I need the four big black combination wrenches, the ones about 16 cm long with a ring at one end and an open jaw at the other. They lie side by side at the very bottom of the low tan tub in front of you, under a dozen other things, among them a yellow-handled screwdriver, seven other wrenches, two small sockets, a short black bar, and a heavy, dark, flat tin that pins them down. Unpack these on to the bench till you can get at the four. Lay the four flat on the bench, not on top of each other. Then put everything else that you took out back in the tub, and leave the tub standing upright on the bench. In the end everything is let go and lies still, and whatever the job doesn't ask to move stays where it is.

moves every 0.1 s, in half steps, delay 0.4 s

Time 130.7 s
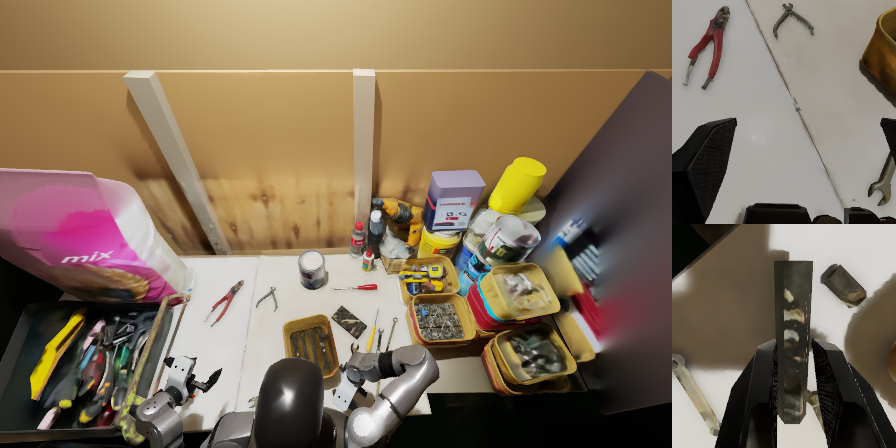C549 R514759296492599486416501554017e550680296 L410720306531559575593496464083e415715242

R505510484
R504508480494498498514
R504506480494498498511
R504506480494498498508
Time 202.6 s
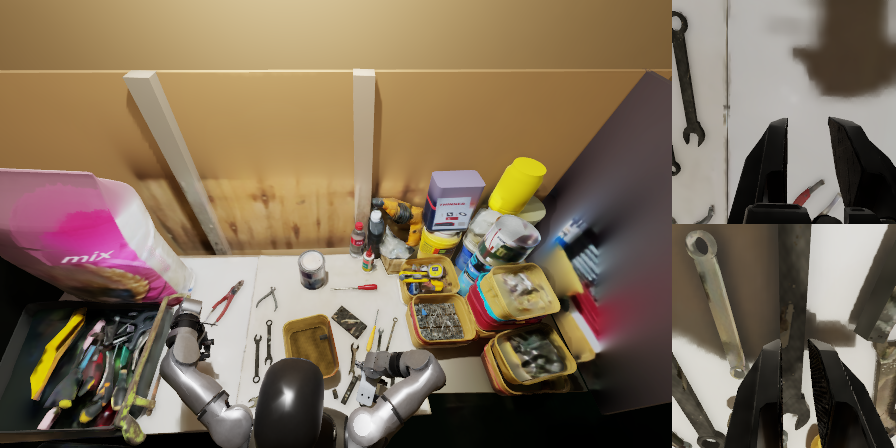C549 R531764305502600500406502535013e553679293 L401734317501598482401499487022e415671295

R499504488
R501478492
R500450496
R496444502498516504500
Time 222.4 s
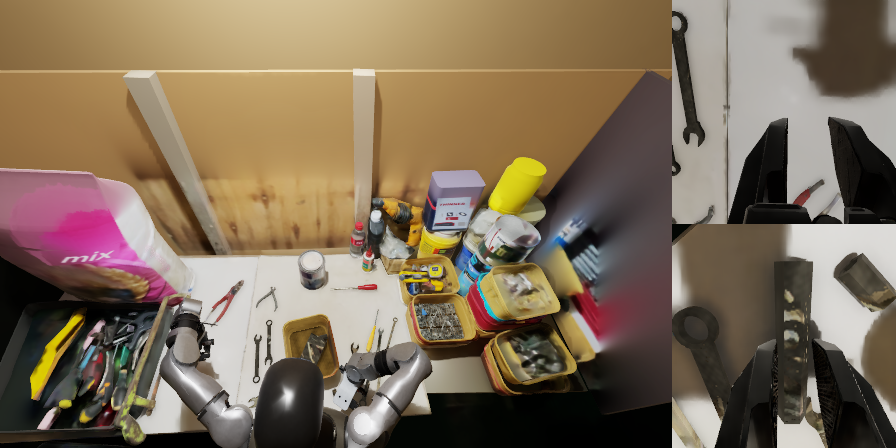C549 R515765297493598484415502552017e548683299 L401734317501598482401499487022e415671295

R476388498
R461396509
R449412518494498502490
R461450513
R479474508
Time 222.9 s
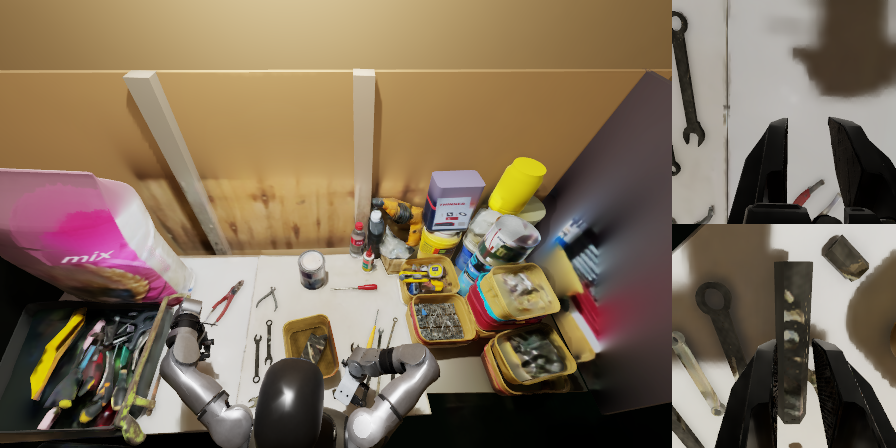C549 R515753299494599487416502554017e550676296 L401734317501598482401499487022e415671295

R492492503
R494494504
R494494504
R494494504
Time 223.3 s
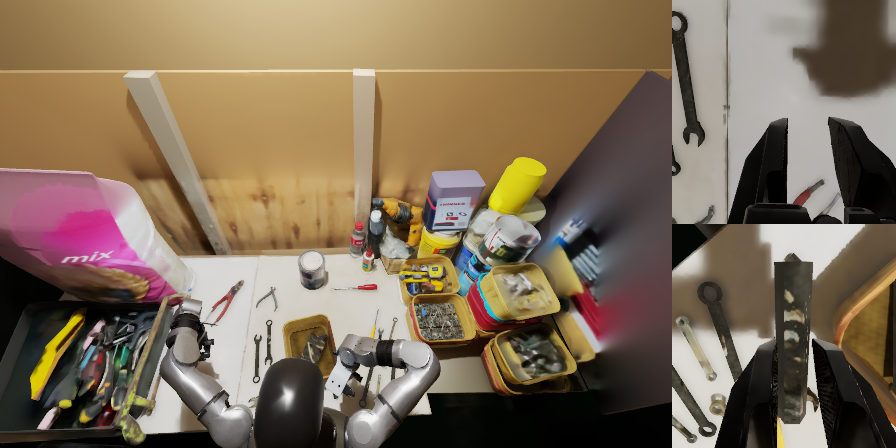C549 R509741301493598484415503553017e548669295 L401734317501598482401499487022e415671295

R496496502
R496498502
hold
hold
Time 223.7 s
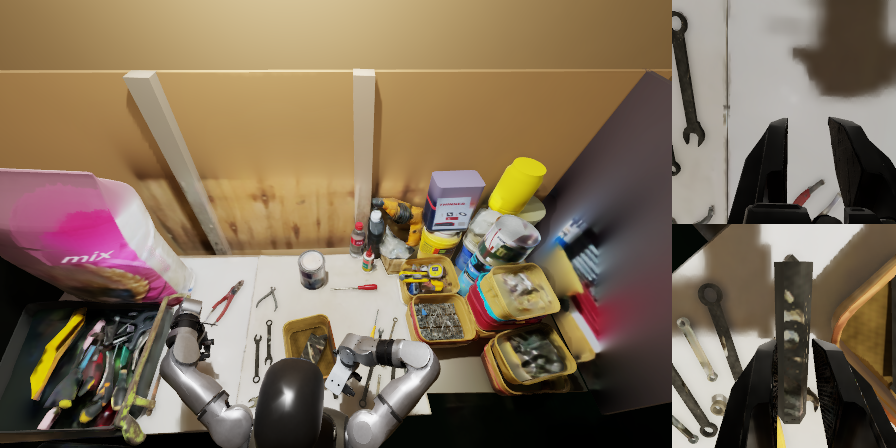C549 R509740301493598483415503553017e548669295 L401734317501598482401499487022e415671295

hold
hold
R483500513
R466500529
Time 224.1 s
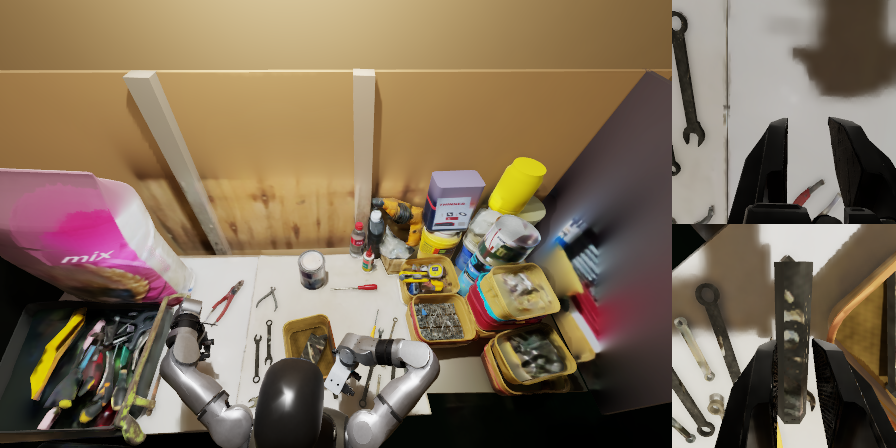C549 R508740302493598484415502553017e548669296 L401734317501598482401499487022e415671295

R447500544
R440498553
R444498549
R446504549
R442512551
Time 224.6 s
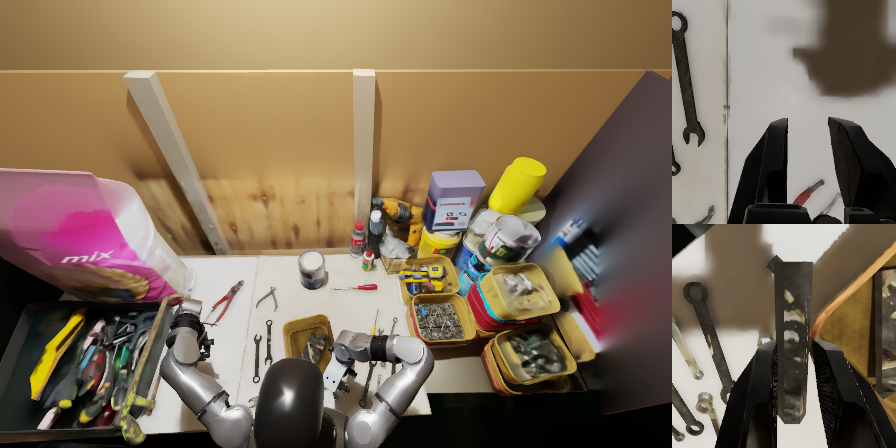C549 R503740305494598484414503551017e543670300 L401734317501598482401499487022e415671295

R451512544
R461524539502504502490
R469538535
R476558526
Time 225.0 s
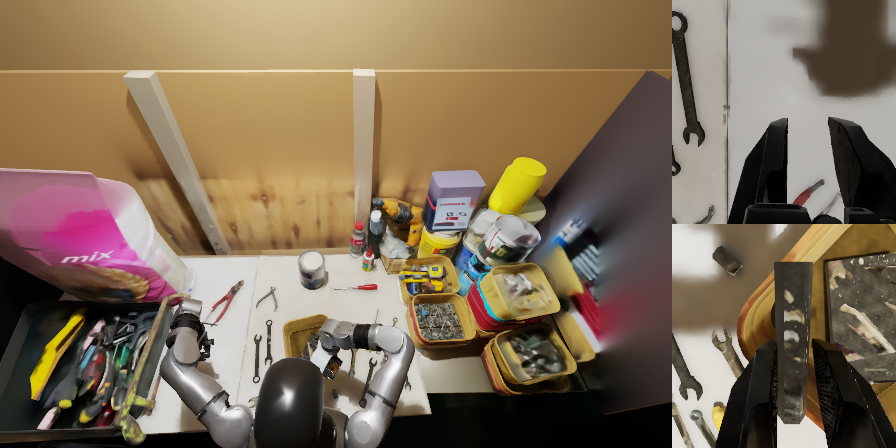C549 R494741312494598483414504551017e535672305 L401734317501598482401499487022e415671295

R490566525506504502490
R501558518506502500490
R505546512
R505526510
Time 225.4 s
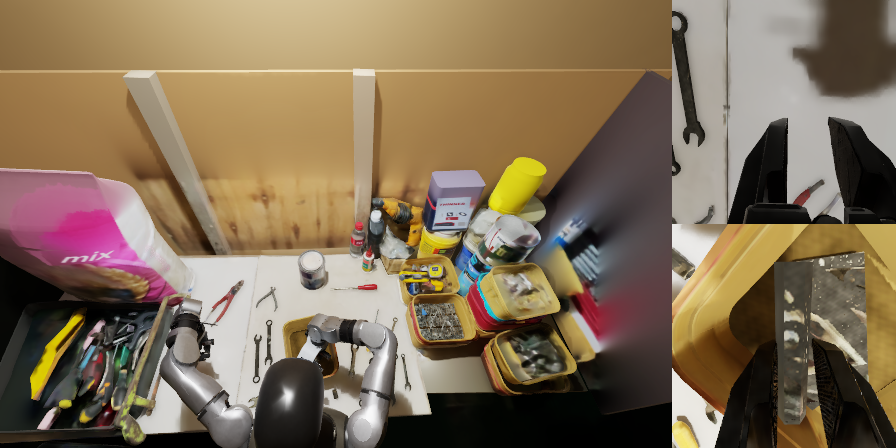C549 R486748317493598481415504552017e526679309 L401734317501598482401499487022e415671295

R503516508
R502508506502500500514
R504506506502500500511
R504504504502500500508
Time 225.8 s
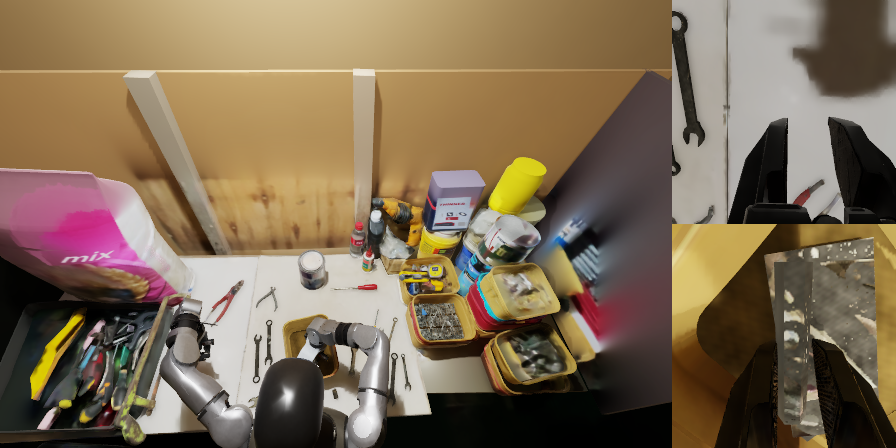C549 R486757318493598483415503553017e524685310 L401734317501598482401499487022e415671295

R504502504
R504502504
R504502502
R504478502
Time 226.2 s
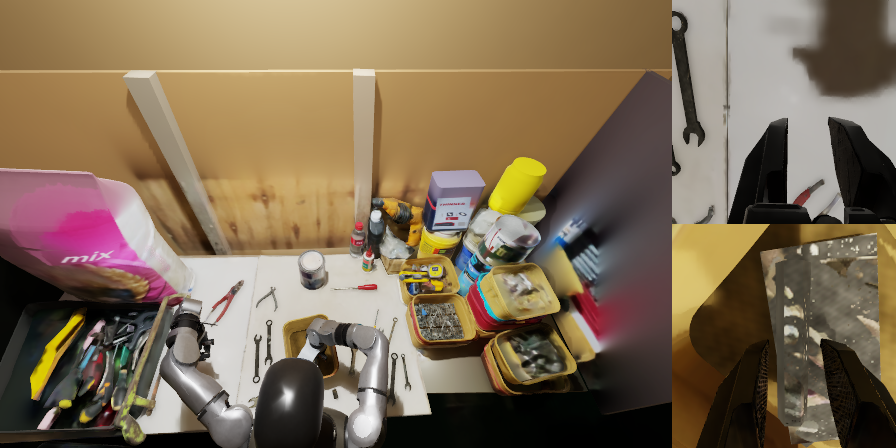C549 R485758319492598483415502553027e523686310 L401734317501598482401499487022e415671295

R502452500
R510434495500496500500
R515430485500492500500
R511454485498492500500
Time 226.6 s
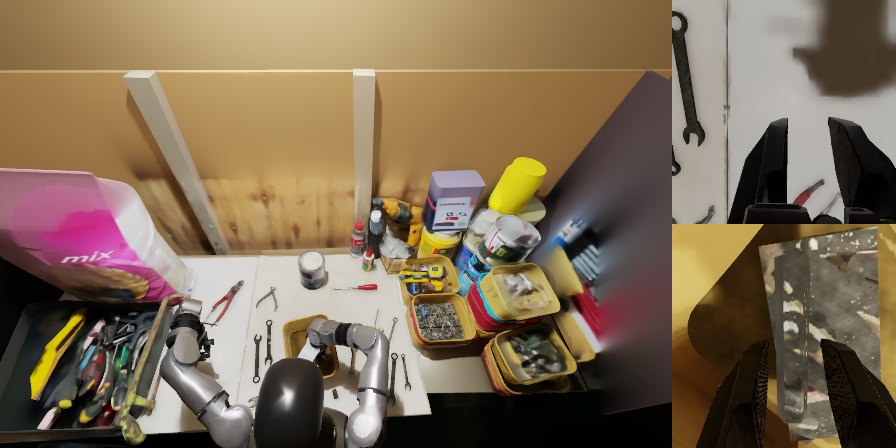C549 R486758320492598484415502553027e524685310 L401734317501598482401499487022e415671295

R501480486498494502500
R494494495
R494496496
R494496498
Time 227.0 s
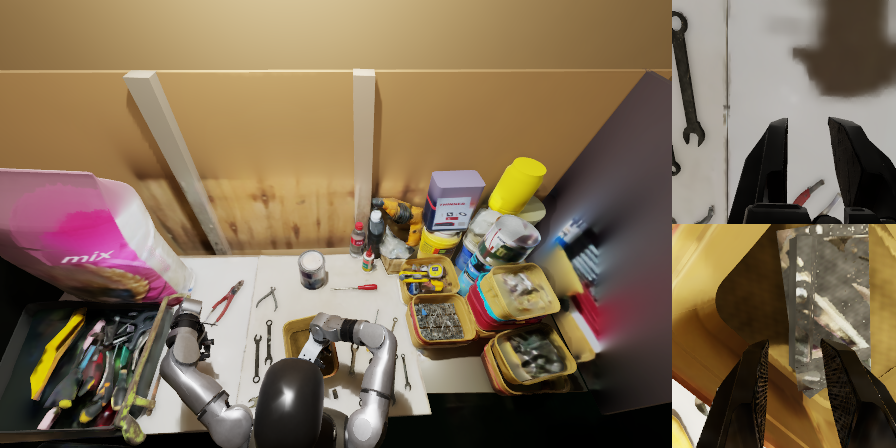C549 R490747320494599486414502551027e527678309 L401734317501598482401499487022e415671295

R494496498
R496496500
hold
hold
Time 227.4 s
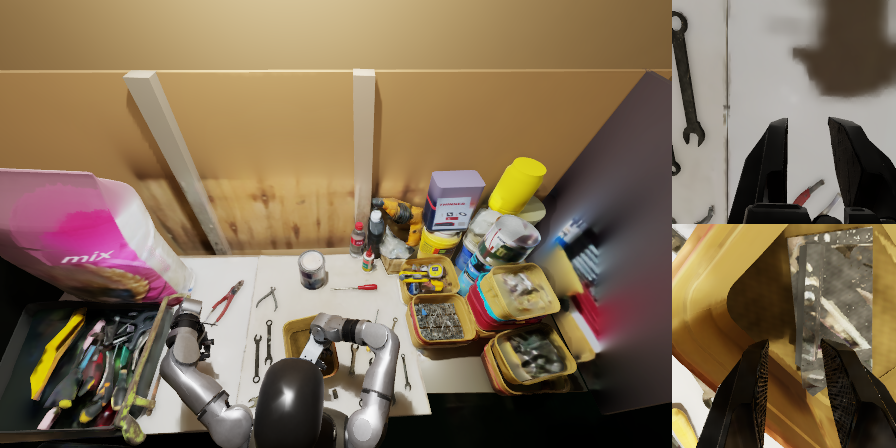C549 R490746319494599485414502551027e528677309 L401734317501598482401499487022e415671295

hold
hold
hold
R518488495500498498500
